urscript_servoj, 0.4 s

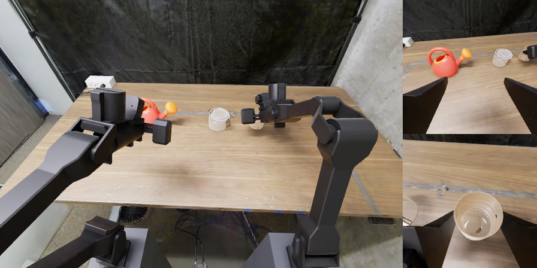R joints 3 115 70 3 -4 -3, 523 -214 64, 73 10 -67, 13 -99 0, 58. L joints -15 48 42 -24 -3 -2, 293 180 229, 85 -18 -50, -20 -98 0, 86. Camera -117 11 612, 69 3 -72, 3 -100 0
servoj([0.0500, 2.0113, 1.2228, 0.0492, -0.0640, -0.0567]) # right
rq_move(82) # right
servoj([-0.2597, 0.8353, 0.7315, -0.4169, -0.0483, -0.0266]) # left
rq_move(0) # left

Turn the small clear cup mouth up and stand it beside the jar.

servoj([0.0501, 2.0289, 1.2092, 0.0820, -0.0640, -0.0594]) # right
rq_move(1) # right
